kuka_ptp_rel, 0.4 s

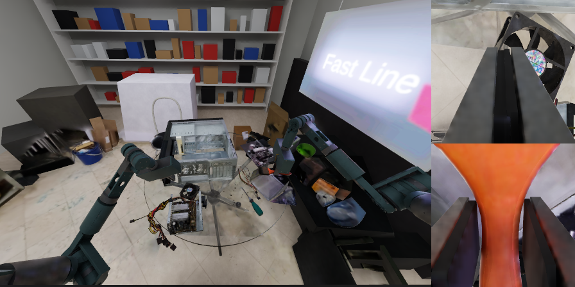R joints -33 66 51 -72 47 108 -57, 617 -312 128, 3 1 -100, 99 -11 3, 18. L joints -111 -92 126 -114 -10 106 -51, 563 201 139, 36 -25 -90, 9 -95 30, 0. Torso joints 0. Base. Camera 104 2 695, 80 -1 -61, 0 -100 1

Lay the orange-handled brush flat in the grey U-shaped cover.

R: PTP_REL {A1 -1.01, A2 0.03, A3 -0.07, A4 0.37, A5 -0.01, A6 -1.68, A7 0.03}
R: GRIP(0.0)
